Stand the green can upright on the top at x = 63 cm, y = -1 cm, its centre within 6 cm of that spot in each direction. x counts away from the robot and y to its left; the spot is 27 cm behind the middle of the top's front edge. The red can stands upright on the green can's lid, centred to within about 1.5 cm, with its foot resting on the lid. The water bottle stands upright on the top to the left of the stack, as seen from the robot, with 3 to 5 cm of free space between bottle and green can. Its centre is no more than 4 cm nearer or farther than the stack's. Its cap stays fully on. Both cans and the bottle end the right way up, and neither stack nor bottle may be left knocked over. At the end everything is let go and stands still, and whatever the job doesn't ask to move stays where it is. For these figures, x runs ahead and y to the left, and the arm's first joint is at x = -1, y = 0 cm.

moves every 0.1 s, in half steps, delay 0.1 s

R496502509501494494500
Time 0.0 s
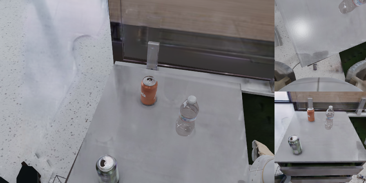C549 R569656310489592537455528415171e551620199

R491504516503488487500
R476506534507474474484
R471508545511464463484
R462508551512456459473
R465508548511454455480
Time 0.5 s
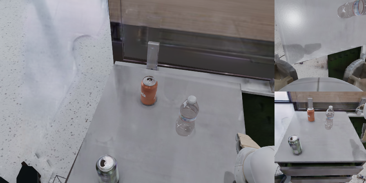C549 R566658319504590543487543411146e550620200

R465508546510454453475
R466508544512452452484
R466506544512452452487
R470506541510454453494
R468508544511454455500
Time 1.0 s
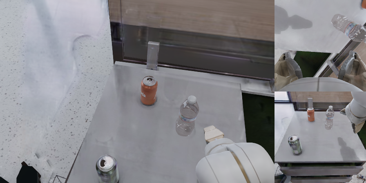C549 R559659333521579558546544423117e548619199

R468510544513454454500
R466510544512454452500
R466510544510454453500
R466512550511454455500
R467514554511456455500
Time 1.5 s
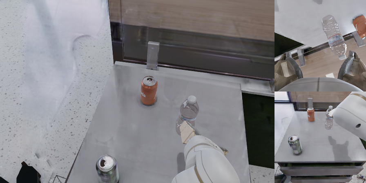C549 R552660345523562575585524454117e548619199

R469520558508462461500
R473524563506470470500
R484524550503482483500
R495524536500492492500
R502512518
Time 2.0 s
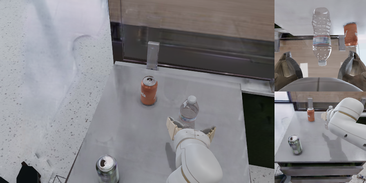C549 R546663359517551584598501480117e550619206

R499506506
hold
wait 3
R503506514
R506512529
R510526555
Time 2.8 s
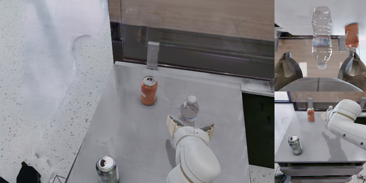C549 R547665362517550585598500480117e551620211

R514536575
R511538569
R508532556
R506520538
R505514525
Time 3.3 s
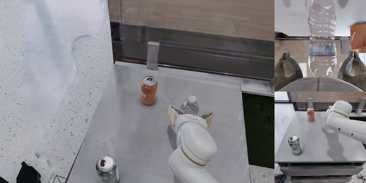C549 R550672378517550585598500480117e554623226

R502506512500500502460
R501504504500500502460
R500500500500500500460
R502500500500500500460
R502500500500500500460
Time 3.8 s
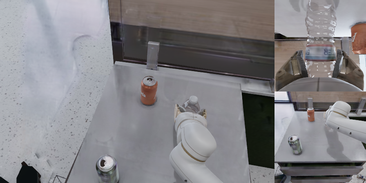C549 R550673380517550585598501480067e554623228

R502500500500500500460
R502500500500500500460
R502500500500500500460
R502488500
R500476500
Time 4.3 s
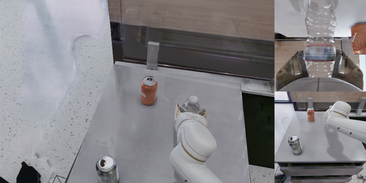C549 R550673380517551585598500481066e554623228

R500452500
R498434498
R496438501
R496450501
R496474501
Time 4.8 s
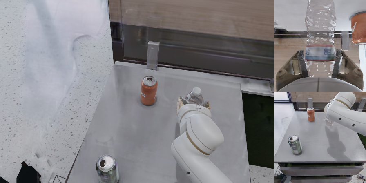C549 R550662379517551584598500480066e554623227

R498488500
hold
R498498498
R498498498
R498498498
R498498500
hold
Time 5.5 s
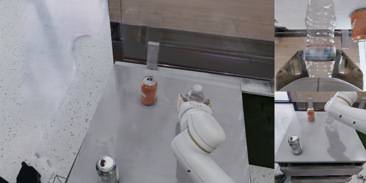C549 R550660379517550585598500480066e553622227

hold
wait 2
R483498497
R465496497
R421502494500492498490
R388510491500486498490
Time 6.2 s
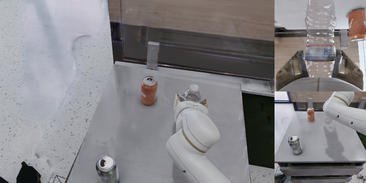C549 R545659379517550585598500480066e553622227

R366512487500480500490
R364512486500476500490
R373516488500478500490
R379524489500480500490
R414538492500486498490
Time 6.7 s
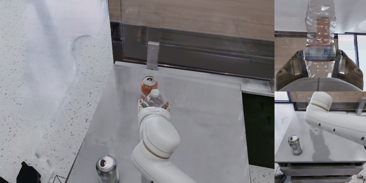C549 R514663376502550586600501497066e550622229

R450548494500492498490
R477546497
R485540499
R494526499
R496520499
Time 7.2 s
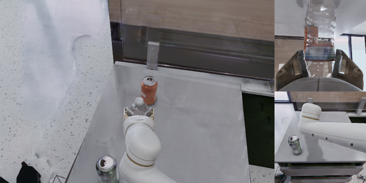C549 R504671375499550586600500502066e549622232

R496512501500498500531
R498510500500498500531
R500506500498498500525
R500506500498500500506
hold
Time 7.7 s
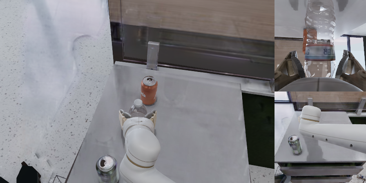C549 R503673375497551586600500503095e549622233

hold
hold
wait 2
R500492482
R500484463
R502462422500496500500
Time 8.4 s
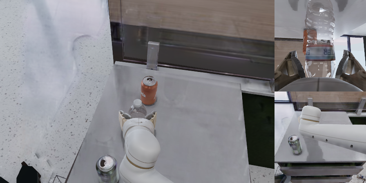C549 R503673372497551586600501503096e549621227

R501448389500492498500
R502440383499486496509
R496446386497480497509
R493460401496478499512
R492472414495478497509
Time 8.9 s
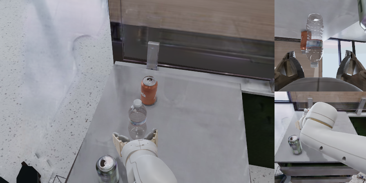C549 R501664347486555582598500517106e547619202

R487488419495476497508
R483498418493474497505
R477520411491470498500
R472538406491466498500
R473554422495474497500
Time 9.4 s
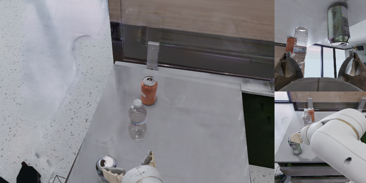C549 R495666324466562571590500543116e547621185

R471564439497480497500
R475550470498488498500
R480530502
R487516507
R498510502
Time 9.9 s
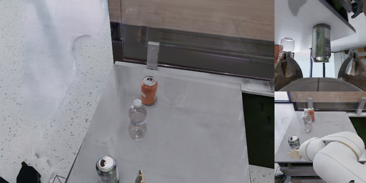C549 R489677315459564565585500553116e550624181

hold
hold
R494508511
R487514523
R469526547
R458534564
